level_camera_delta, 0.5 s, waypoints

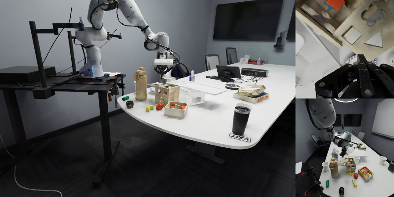R 114 301 1424, 2 97 25, -100 0 6, 0. Camera 490, 0 32 95, 100 0 0

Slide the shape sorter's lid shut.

R442506558465562513501
